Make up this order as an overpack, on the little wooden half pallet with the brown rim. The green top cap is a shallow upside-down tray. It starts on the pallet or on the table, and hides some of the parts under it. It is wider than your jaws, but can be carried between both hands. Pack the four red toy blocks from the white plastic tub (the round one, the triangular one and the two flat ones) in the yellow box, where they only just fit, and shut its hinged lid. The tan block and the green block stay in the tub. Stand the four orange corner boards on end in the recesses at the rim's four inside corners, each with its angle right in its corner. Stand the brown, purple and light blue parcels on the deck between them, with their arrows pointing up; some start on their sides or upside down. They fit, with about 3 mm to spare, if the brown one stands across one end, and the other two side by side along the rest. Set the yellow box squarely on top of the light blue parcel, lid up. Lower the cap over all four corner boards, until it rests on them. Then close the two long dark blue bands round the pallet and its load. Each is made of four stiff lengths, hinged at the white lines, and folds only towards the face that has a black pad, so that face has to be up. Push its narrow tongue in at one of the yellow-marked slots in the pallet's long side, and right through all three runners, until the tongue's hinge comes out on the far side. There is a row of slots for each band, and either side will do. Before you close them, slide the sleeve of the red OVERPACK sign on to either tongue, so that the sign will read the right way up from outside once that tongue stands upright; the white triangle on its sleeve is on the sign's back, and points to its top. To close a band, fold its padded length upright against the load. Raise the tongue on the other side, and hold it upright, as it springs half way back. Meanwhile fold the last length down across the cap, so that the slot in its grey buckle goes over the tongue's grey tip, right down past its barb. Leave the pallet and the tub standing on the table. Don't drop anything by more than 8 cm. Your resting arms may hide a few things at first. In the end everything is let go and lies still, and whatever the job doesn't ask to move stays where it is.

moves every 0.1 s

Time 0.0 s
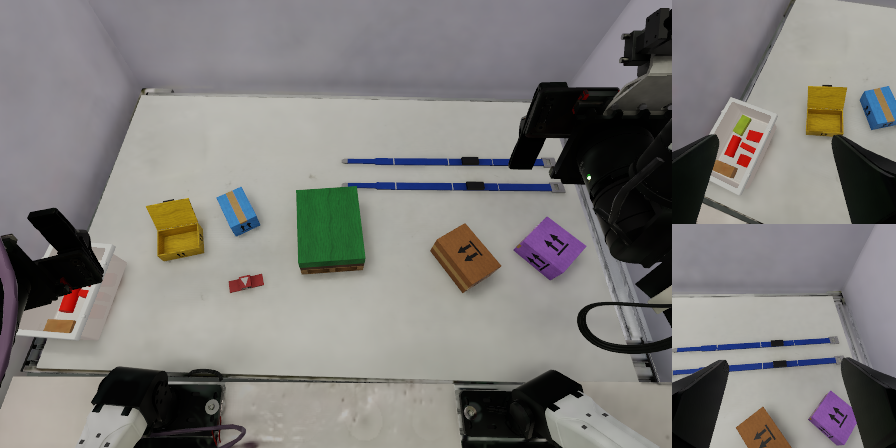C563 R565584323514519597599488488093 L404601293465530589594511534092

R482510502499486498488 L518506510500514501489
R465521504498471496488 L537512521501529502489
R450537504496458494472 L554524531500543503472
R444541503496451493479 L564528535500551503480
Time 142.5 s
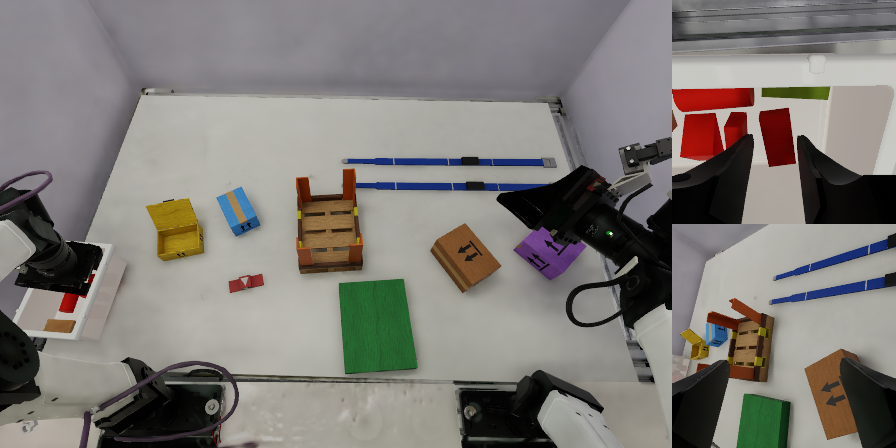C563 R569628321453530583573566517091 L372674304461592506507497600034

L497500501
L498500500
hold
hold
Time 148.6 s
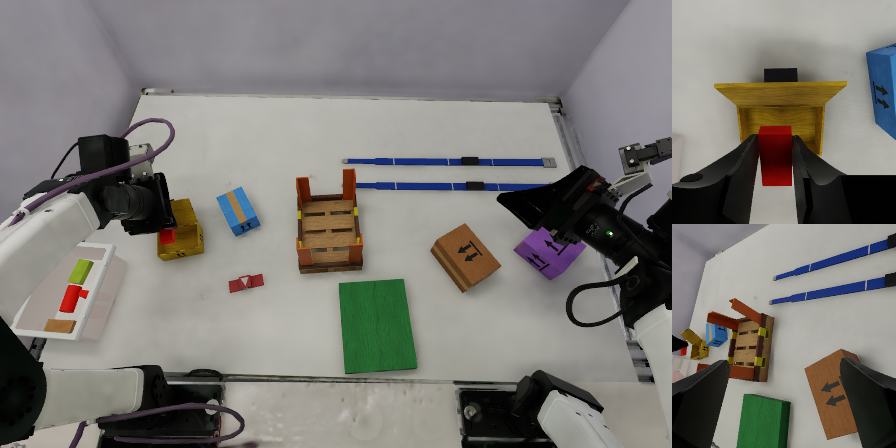C563 R569628321453530583573566517091 L410663330491588547598498522024

L496507506503499504500
L497497508505500503500
L498494508505500503500
L498495505503500502500
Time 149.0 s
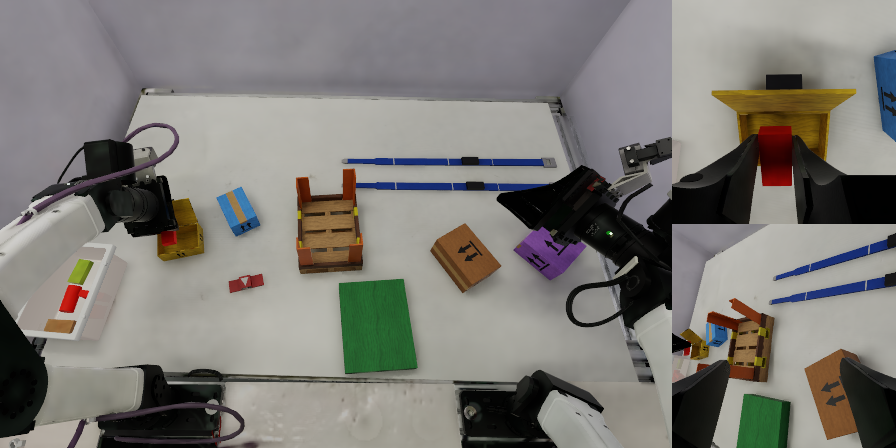C563 R569628321453530583573566517091 L409664331490587547597499522024

L499495504503500502500
L499496503502500502500
L499496503
L500497501
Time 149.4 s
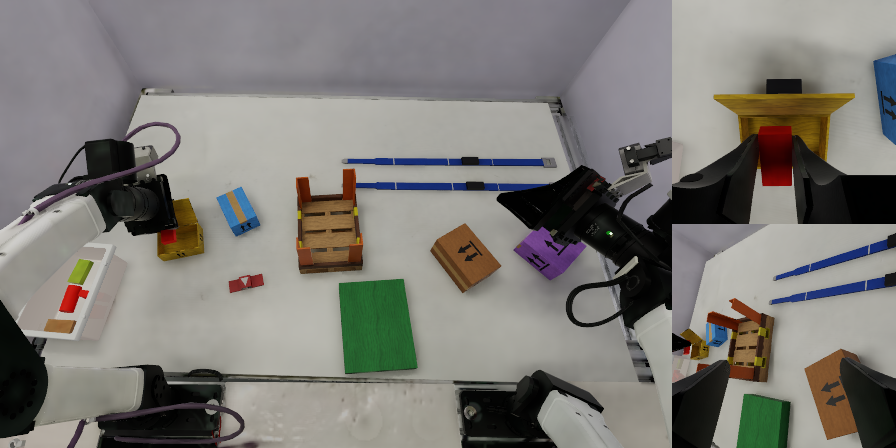C563 R569628321453530583573566517091 L409664332488587548597500522024

L500497501
L500497500
L500497500
L500497500
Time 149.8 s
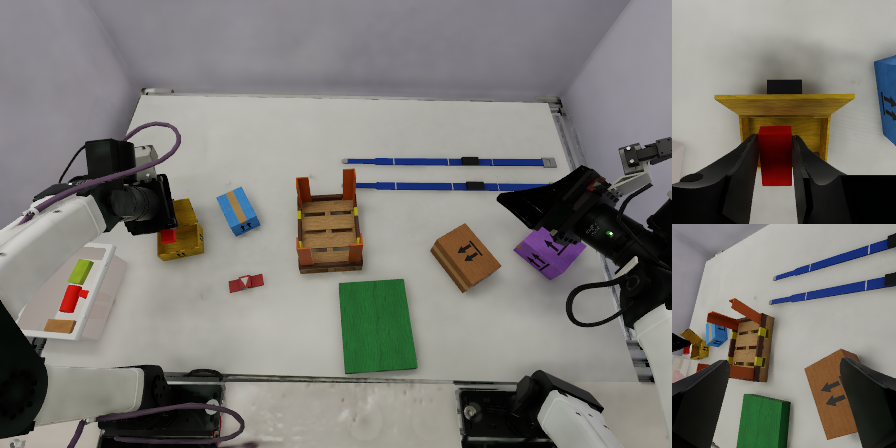C563 R569628321453530583573566517091 L409664332488587549597501522024

L500498500
hold
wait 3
L501504500501500501500
L503507500
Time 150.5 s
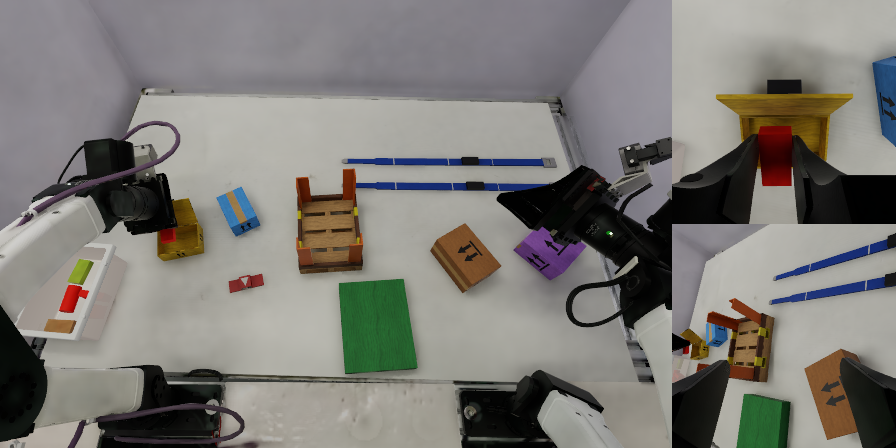C563 R569628321453530583573566517091 L409664332488586549597501522024

L504509499502501502500
L504509500503501502500
L502508502504500502500
L502507504504500502500
